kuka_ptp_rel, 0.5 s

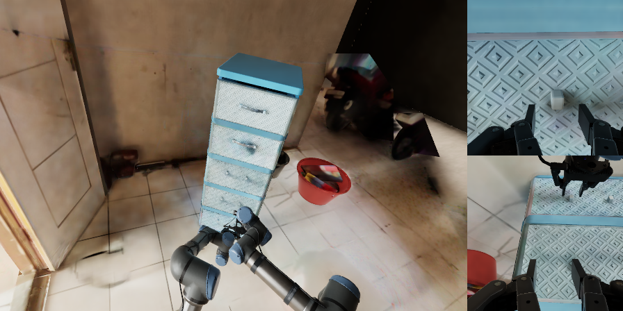R joints -44 -87 -92 -73 54 -125, 579 -146 437, 60 -22 -77, 28 96 -6, 39. L joints -116 -131 -81 -161 -97 -183, 717 -130 129, 92 -31 -22, -32 -95 0, 48. Camera -272 144 1465, 81 -14 -57, -5 -98 17

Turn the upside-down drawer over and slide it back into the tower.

R: GRIP(39.6)
L: PTP_REL {A1 -1.24, A2 7.40, A3 -11.81, A4 4.33, A5 -1.19, A6 -0.29}
L: GRIP(47.9)
